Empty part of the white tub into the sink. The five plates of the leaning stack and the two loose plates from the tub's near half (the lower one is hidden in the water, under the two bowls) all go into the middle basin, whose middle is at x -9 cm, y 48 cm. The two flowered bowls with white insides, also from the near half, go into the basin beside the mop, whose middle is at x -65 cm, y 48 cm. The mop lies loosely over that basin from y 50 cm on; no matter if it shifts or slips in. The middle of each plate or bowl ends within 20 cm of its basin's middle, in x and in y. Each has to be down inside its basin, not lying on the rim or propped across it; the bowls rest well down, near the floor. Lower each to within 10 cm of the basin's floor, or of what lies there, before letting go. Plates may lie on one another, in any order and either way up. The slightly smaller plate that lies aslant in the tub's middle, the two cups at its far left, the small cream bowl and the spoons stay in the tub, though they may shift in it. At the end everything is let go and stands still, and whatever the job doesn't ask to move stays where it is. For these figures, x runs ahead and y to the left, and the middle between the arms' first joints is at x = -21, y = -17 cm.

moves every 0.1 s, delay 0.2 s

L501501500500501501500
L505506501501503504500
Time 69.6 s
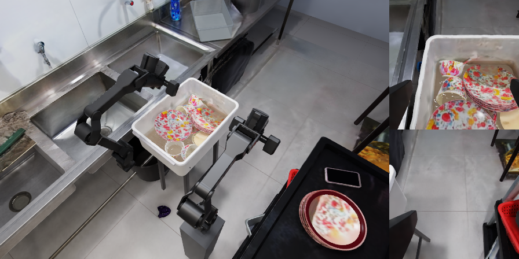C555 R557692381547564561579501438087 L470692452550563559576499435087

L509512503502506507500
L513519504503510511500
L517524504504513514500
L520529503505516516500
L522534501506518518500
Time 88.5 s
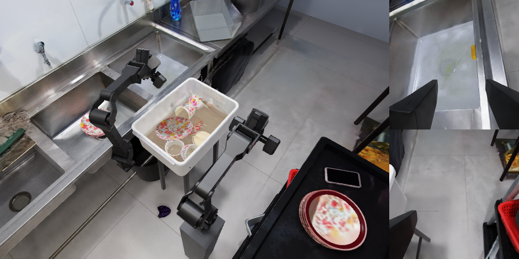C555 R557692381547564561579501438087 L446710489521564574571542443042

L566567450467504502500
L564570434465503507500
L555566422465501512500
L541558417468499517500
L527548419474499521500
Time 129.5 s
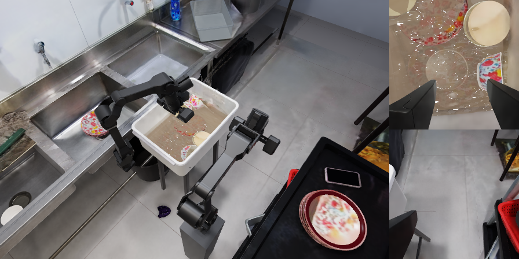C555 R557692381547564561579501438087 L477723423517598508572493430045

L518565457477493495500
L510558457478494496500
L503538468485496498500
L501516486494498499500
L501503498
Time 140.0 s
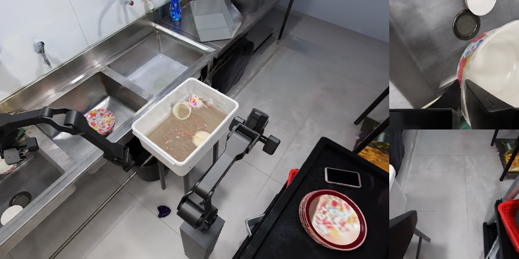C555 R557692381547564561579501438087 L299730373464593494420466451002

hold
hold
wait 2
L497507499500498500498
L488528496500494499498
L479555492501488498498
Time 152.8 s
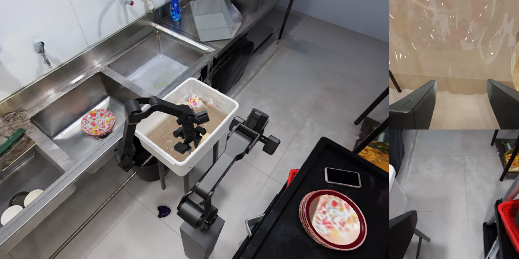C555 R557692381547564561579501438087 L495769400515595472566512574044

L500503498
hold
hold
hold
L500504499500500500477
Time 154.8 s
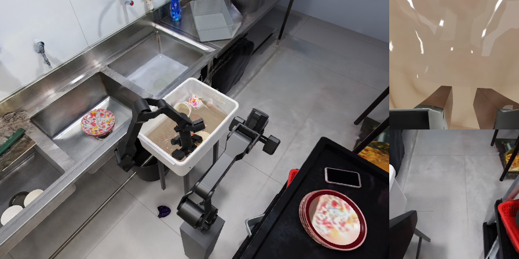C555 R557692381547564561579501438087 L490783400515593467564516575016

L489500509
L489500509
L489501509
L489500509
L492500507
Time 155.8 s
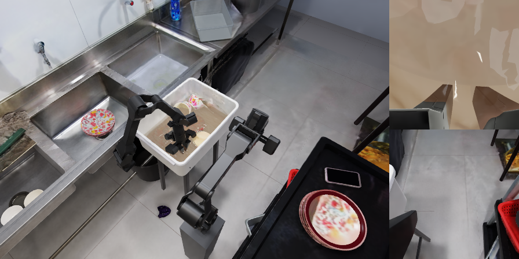C555 R557692381547564561579501438087 L482781408515593467564516575016

L501492505503509501500
L501495508505514502500
L500498510505517502506
L500498511505517503506
L500498510505516503506
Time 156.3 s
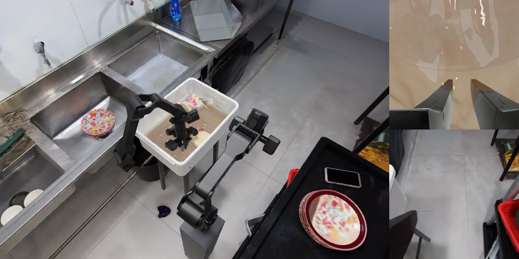C555 R557692381547564561579501438087 L482777410509595470574514566017

L500498510506516503500
L500498510506517502500
L501498510505516502500
L500499506503510501500
L500499505503509502506
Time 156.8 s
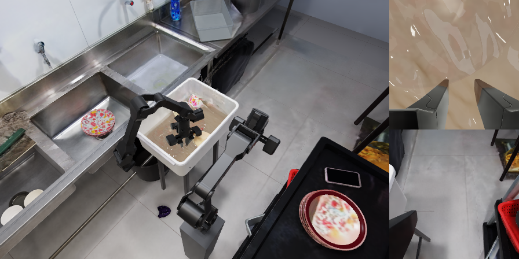C555 R557692381547564561579501438087 L482776414498597476588513545022

L500499506503510502506
L501498506503511502500
L500499506503510502500
L500498506503509501500
L500498506503508501500
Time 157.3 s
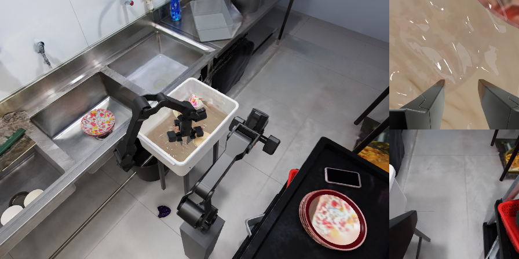C555 R557692381547564561579501438087 L482776418491598483595513527029

L500499505503508501500
L501499504503507501505
L501499504502508501505
L501499505502508501500
L500499506503508501500
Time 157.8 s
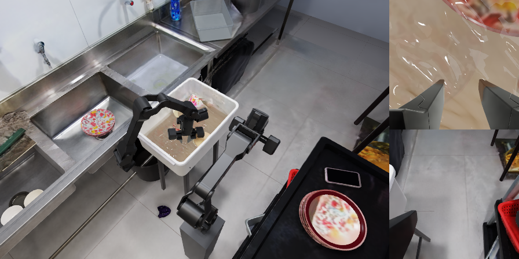C555 R557692381547564561579501438087 L482775420488599489598514514032

L500499503502505501500
L500499503502506501500
L501499504502507501500
L501499505503508501500
L500498505503508501500
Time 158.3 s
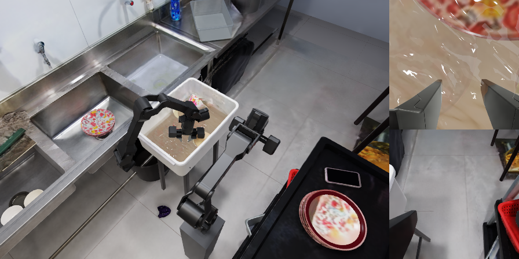C555 R557692381547564561579501438087 L482775422486599493599515505034

L500499504502505501500
hold
hold
hold
hold
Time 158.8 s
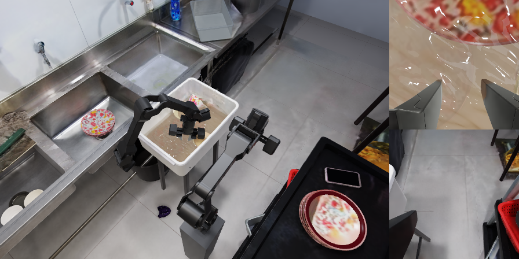C555 R557692381547564561579501438087 L483775424484599498599516494034

L498504500
L497507501
L497509501499501500500
L498509501
L498510500
L498511500
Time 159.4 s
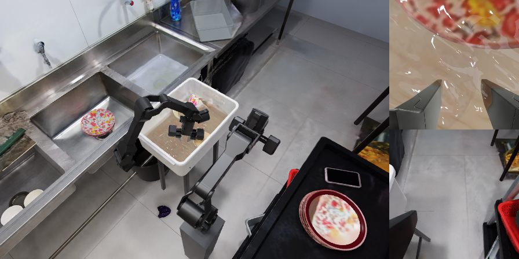C555 R557692381547564561579501438087 L481777424483599498598517494034

L498511500
L497510500
L496507500
L494505500
L494504500
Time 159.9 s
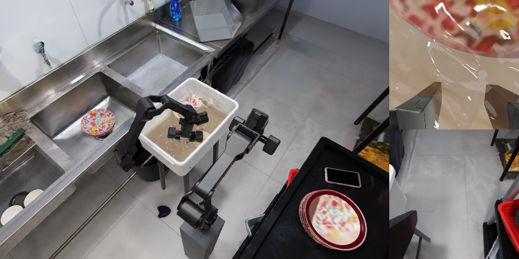C555 R557692381547564561579501438087 L480782424483599498598517494034

L496502500
L498501500
L498501500
L499500500500500500495
L499500500500500500495
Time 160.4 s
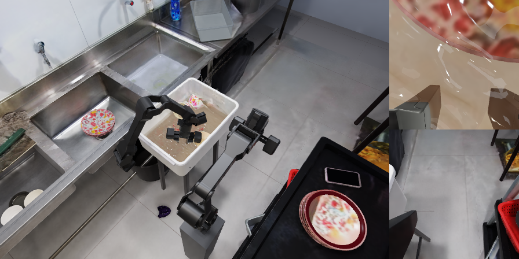C555 R557692381547564561579501438087 L478784424483599497598516494034

L500500500500500500490
L501499500500500500490
L500497500500500500490
L500496500500500499490
L500492501500500500490
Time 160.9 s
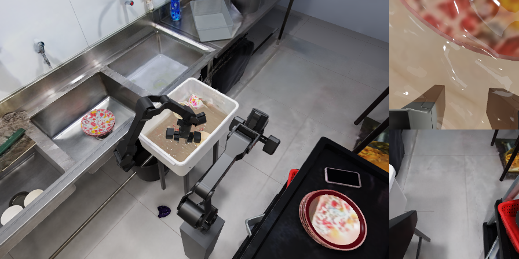C555 R557692381547564561579501438087 L477783424482598497598517494027

L500488501500500500490
L500486501500500499490
L499486500500500499490
L499487500500500499490
L499486500500500499491
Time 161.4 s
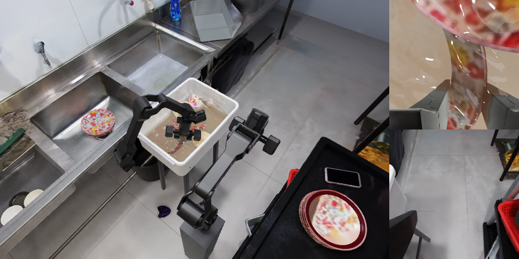C555 R557692381547564561579501438087 L477778424483599497598517494020

L498486500500500499492
L498487501501500499492
L497487500500500499493
L498486500500500499493
L497486501500500499494
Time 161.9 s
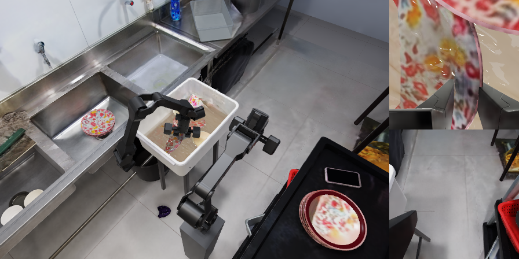C555 R557692381547564561579501438087 L476772424485599498599515494014

L498486500500500499495
L497487500500500498495
L496487501500500498505
L496487500
L496487500500500498500
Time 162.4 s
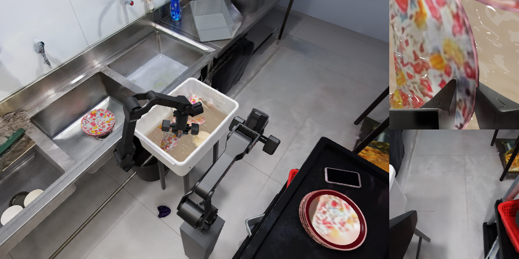C555 R557692381547564561579501438087 L475766424486599498599514494010

L495487500
L495487500500500498500
L495488500500501497505
L494488499500501497500
L493489499500500497500
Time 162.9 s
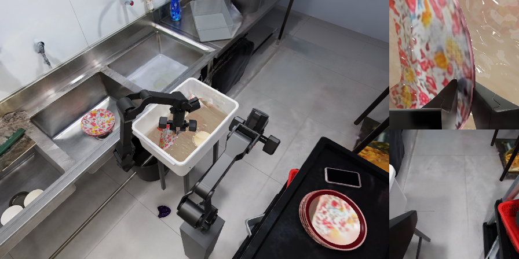C555 R557692381547564561579501438087 L472759425490599498599510495008

L493488500500500497505
L493488500
L493488500500500498500
L497492500500500498505
L499497499
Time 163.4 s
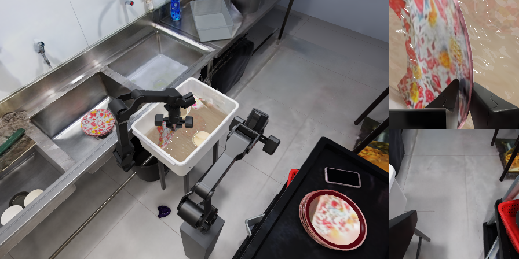C555 R557692381547564561579501438087 L469753425494600498600505494005

hold
hold
L501493502501502498500
L503471507505507494500
L504442512511513489500
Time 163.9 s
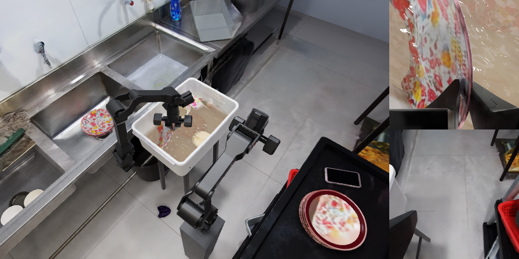C555 R557692381547564561579501438087 L469751425496600498600504494005

L498417513517518485505
L488403506522522484500
L475397497526523485505
L465403487527521488500
L460418479525517491500
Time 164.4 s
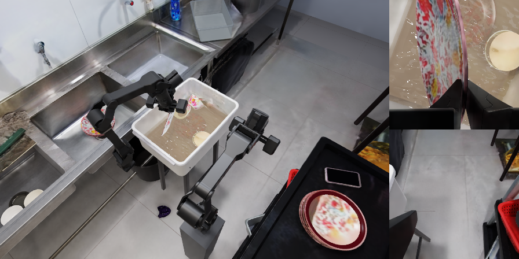C555 R557692381547564561579501438087 L467716429521596520593487465001

L463439478521513494500
L475464484514508496500
L490485493506503499500
L498496499
hold
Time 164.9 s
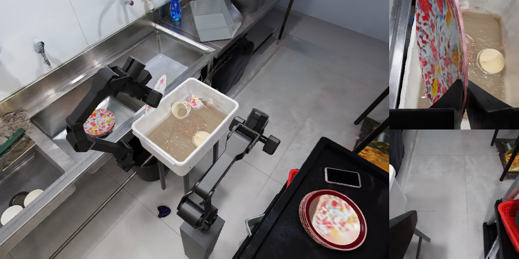C555 R557692381547564561579501438087 L452685421541581543579491440001

hold
hold
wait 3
L500502503
L500507513502499502500
L497513528504498505500
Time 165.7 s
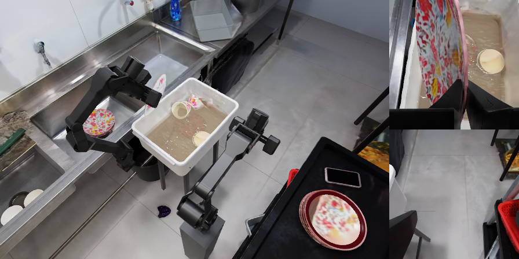C555 R557692381547564561579501438087 L452684422541581543579492440001

L493521542505497509500
L485528552506496512500
L475535558506496514500
L462540560505495516500
L450545558504495517500
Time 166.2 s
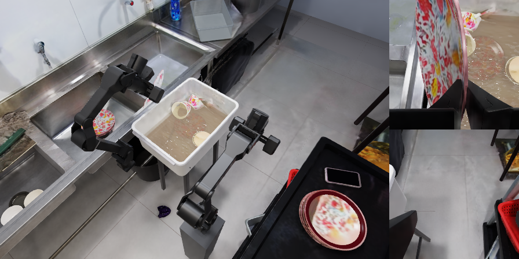C555 R557692381547564561579501438087 L448694440529581551582506443001

L439548551502495517500
L432550541500495517500
L428549528499495516500
L430547517497496515500
L436541507497496513500
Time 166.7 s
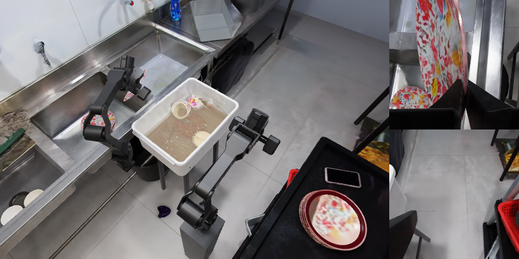C555 R557692381547564561579501438087 L423715464503583556581530450001

L447534500497497511500
L460526496497498508500
L476515497498499505500
L491506499
hold
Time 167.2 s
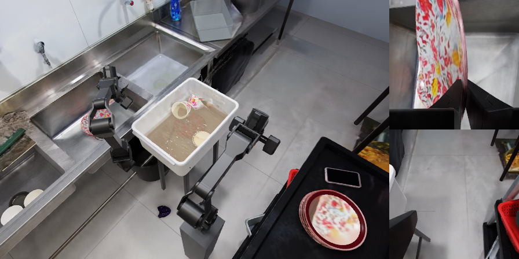C555 R557692381547564561579501438087 L393735468482584552576545453001

hold
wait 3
L497503501499501500500
L487512507499502503500
L475523514498505506500
L463534516496507509500
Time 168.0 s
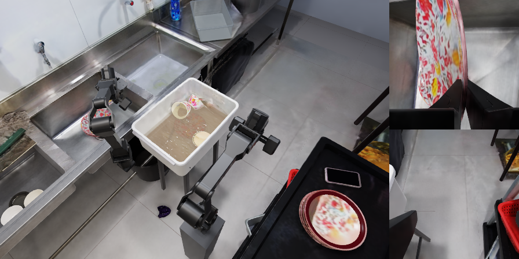C555 R557692381547564561579501438087 L390737468481584551575546453001

L453544514495508511500
L447552509494509512500
L445557501493509512500
L446557494493509512500
L452553488494508510500
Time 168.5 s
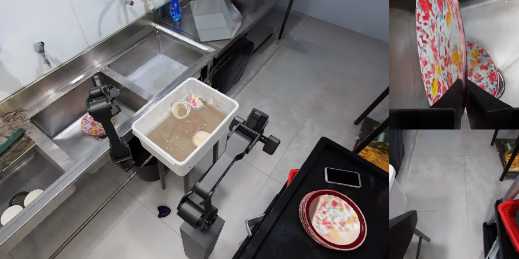C555 R557692381547564561579501438087 L369758474473584547560553440001

L461546485495507509500
L472535485495506507500
L484522490497504504500
L493508496
hold
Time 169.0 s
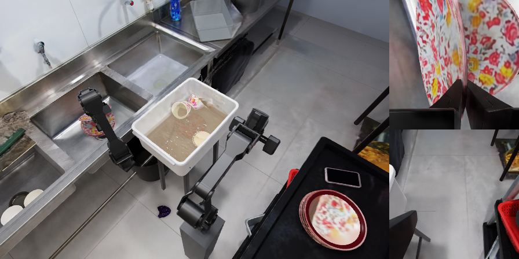C555 R557692381547564561579501438087 L350779469467584544545555429001

hold
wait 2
L501505500500500500490
L502511499499500500499
L502515497
L501515497498500499499
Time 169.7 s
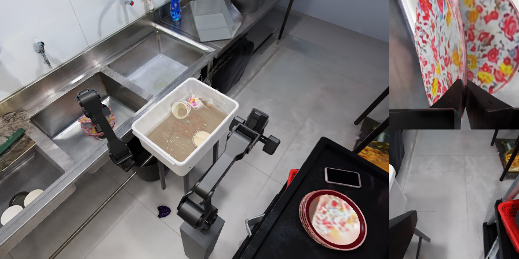C555 R557692381547564561579501438087 L348783468467584544543555428001

L501515497
L502515497
L502515497499500499499
L502515497
L502515497498500498498
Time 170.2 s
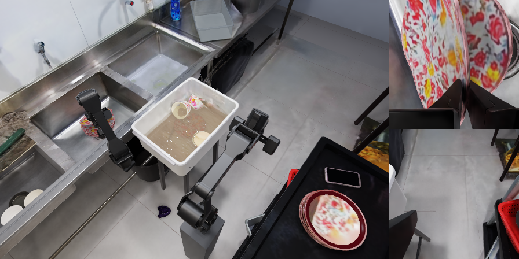C555 R557692381547564561579501438087 L349789467467584542543553427002

L502515497
L502515498
L503515497498501499497
L502510498
L502509498
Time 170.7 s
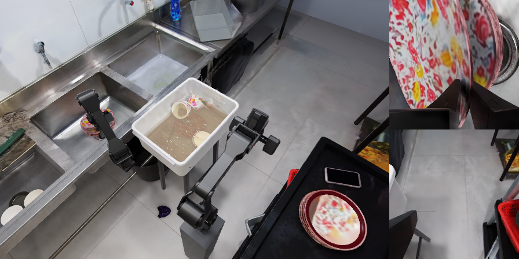C555 R557692381547564561579501438087 L349796466468586541544551427004

L502512497
L502510498
L502508498499500499515
L502506498499500499515
L503505497499500499533
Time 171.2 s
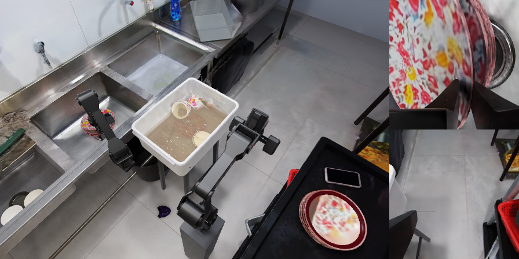C555 R557692381547564561579501438087 L350800465469586540544550426006

L503503497500500500516
L504501495500500500509
L505500494
L505499494
L503499496
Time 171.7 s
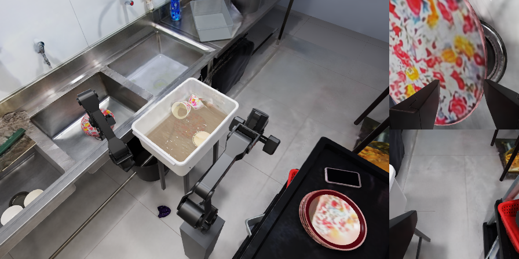C555 R557692381547564561579501438087 L351802463470587539545549425039

L504497495
L506494492
L507491491
L505490493
L503494497
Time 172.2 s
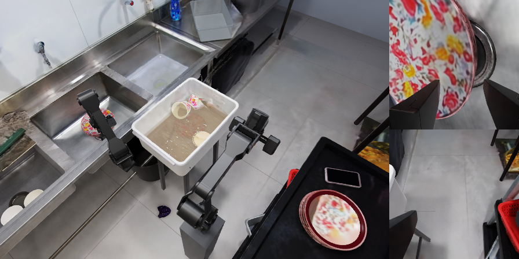C555 R557692381547564561579501438087 L353800461470587539545549425039

L501499498
hold
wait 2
L500497500
L499489503
L497477505
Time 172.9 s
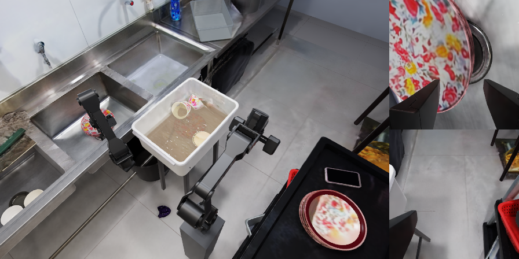C555 R557692381547564561579501438087 L355797459470587539545549425039

L496466506
L497457505
L499450503
L502446500
L505445496
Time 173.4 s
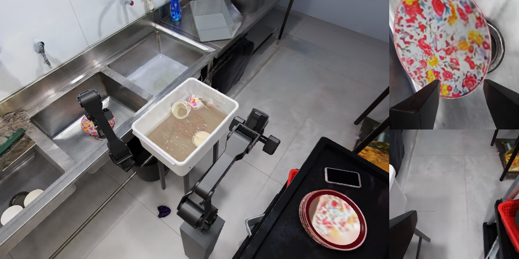C555 R557692381547564561579501438087 L353782461470587539545549425039

L507447492
L509452489
L510460489
L509470491
L505482493
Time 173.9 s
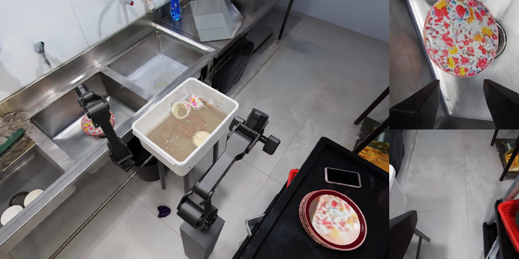C555 R557692381547564561579501438087 L356757459470587539545549425039

L502493496
L500498499
hold
hold
hold
